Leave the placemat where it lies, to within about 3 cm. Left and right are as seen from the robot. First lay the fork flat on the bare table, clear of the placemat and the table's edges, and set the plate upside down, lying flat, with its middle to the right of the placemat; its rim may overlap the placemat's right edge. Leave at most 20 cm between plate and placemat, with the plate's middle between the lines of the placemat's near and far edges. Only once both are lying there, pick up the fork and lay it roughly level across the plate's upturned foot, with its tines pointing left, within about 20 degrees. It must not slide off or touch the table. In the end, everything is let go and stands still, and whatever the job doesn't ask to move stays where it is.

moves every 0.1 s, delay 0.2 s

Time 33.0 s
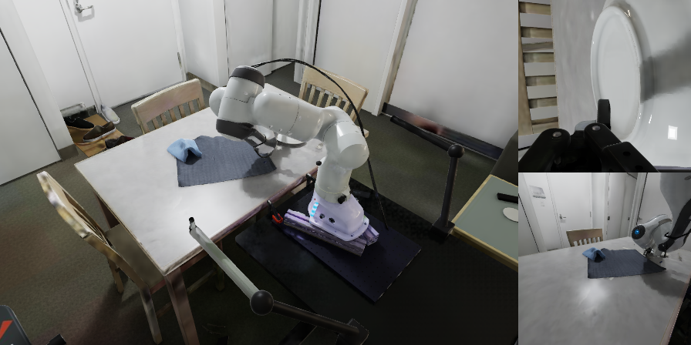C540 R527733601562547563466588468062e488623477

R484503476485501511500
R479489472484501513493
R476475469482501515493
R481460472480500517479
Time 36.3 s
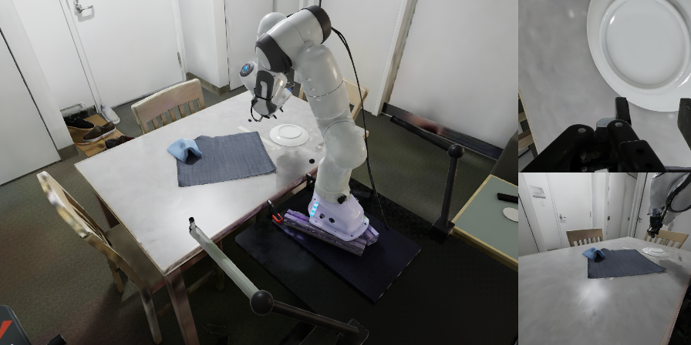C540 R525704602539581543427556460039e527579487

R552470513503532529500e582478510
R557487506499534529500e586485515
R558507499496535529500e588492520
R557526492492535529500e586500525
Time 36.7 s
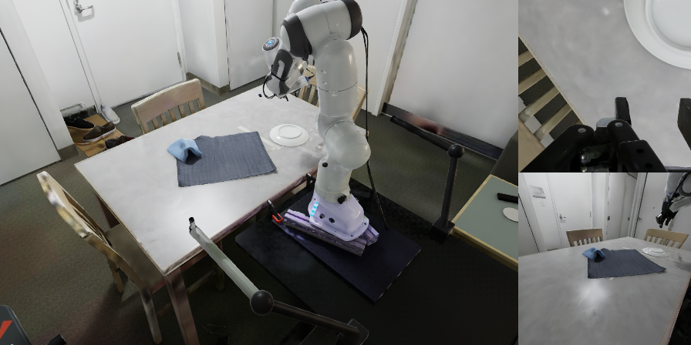C540 R541689610530587540408537489039e545572489

R554543486490534527500e583508530
R549556480487532524500e577514532
R542564475486530521500e570519533
R534567471485528518500e560523533
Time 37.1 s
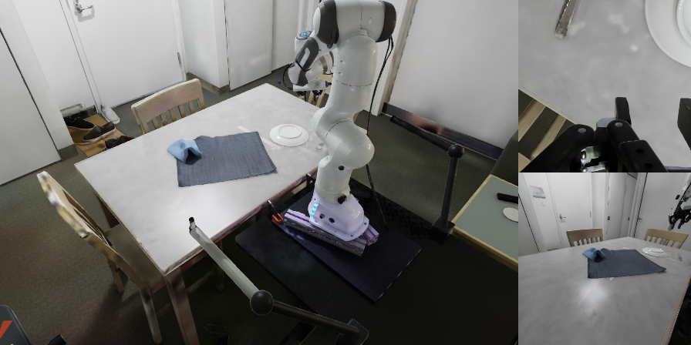C540 R563695609518595526403512521039e568571494

R527564471486525515500e549524531
R520557473487521511500e538522527
R514545479489517507500e527519523
R508530487492512504500e516514517
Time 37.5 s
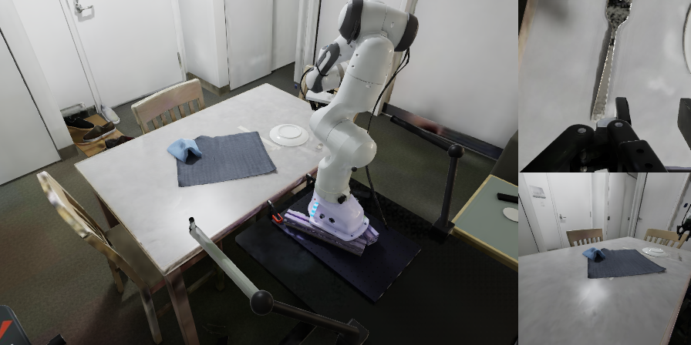C540 R577714599504600509411500545039e585576502

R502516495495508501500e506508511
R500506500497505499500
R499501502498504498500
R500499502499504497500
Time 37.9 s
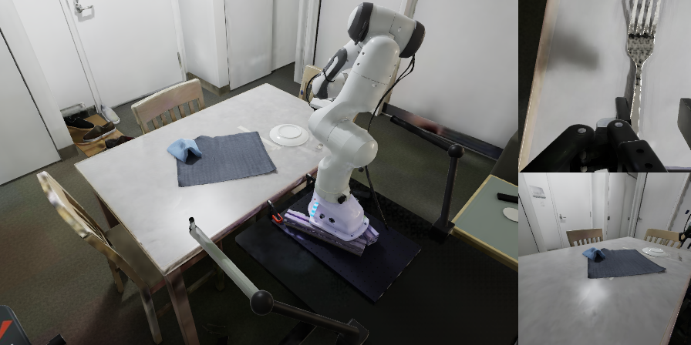C540 R580724594498600501415498553039e592581507

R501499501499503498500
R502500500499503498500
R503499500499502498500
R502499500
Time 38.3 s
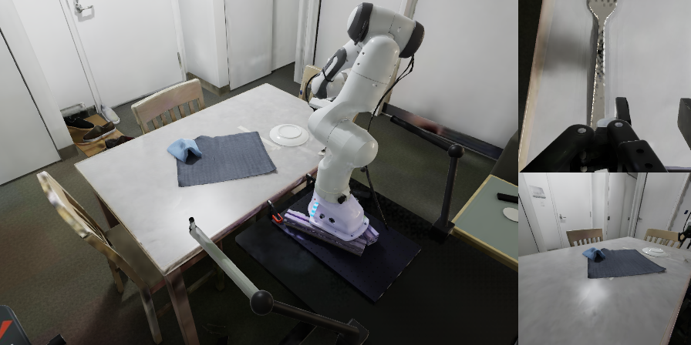C540 R579724594498600500416498555039e592581507

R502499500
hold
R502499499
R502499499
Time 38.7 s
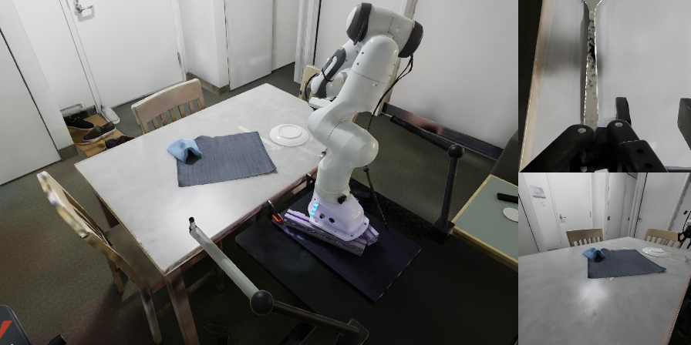C540 R579724595499600500417499556039e592581508

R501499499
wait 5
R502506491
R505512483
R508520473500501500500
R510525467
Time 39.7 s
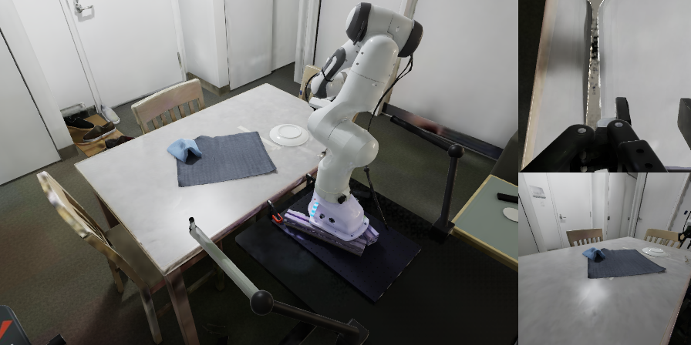C540 R580724594500600499417501556039e592581508

R507520474503502501500
R504527480503502501500
R502532485504502501500
R498528492503501502500
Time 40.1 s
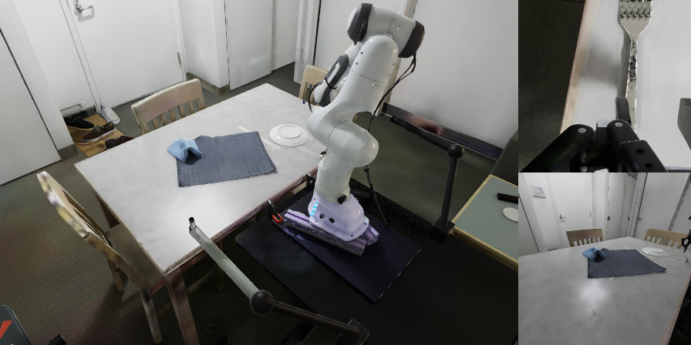C540 R584731585501600497417503556039e593581508

R493529497503501504500
R491529502503501504500
R491523505503501504500
R491517506502500504500
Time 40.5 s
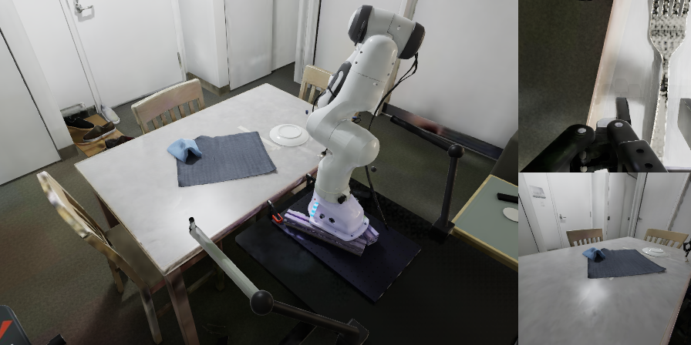C540 R586738581504600498418504557039e594583510

R491511508502500504500
R493507509503500504500
R493506509503500504460
R494506508503501504460
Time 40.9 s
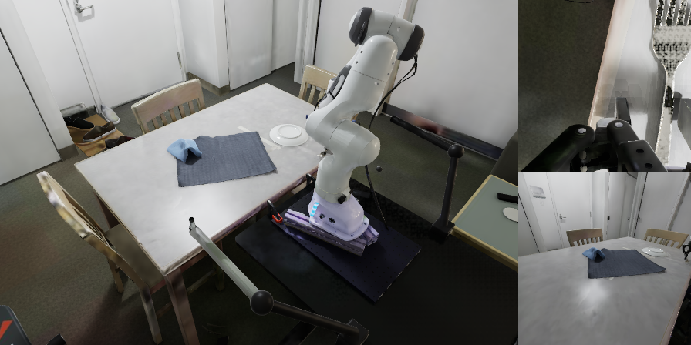C540 R585741580503600498418504557039e595585512

R494506506502501503463
R496505504501500502472
R498503502500500501481
R500503500500500501490
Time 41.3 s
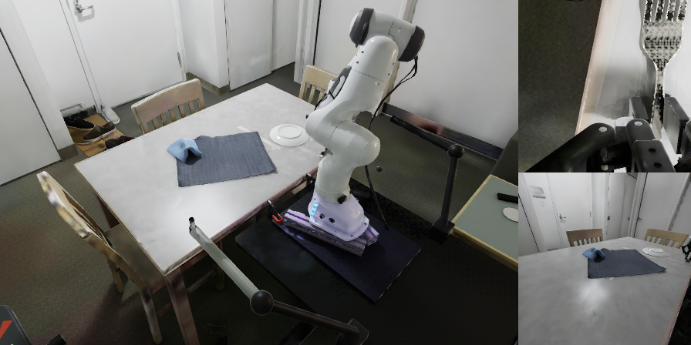C540 R584742582501600500418501557014e596586513

R500503499499500500491
R500503499499500500491
R500503498499500500492
R500503498
R500503498
R500503498
R500503498
R500495498
R500488498
R500475498
R500463498
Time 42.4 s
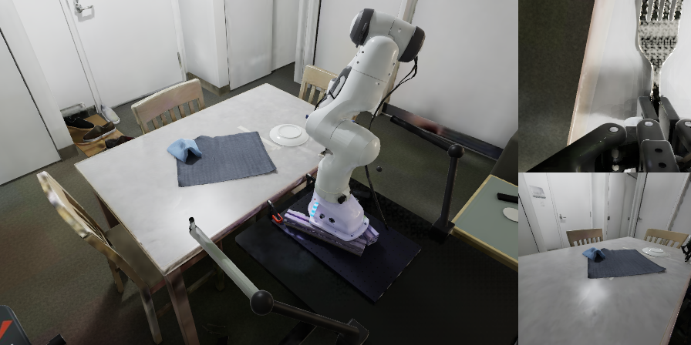C540 R584742582500600501418500557008e597586513

R503466495
R505473491498498497492
R505483486497498497491
R503489484497498498492
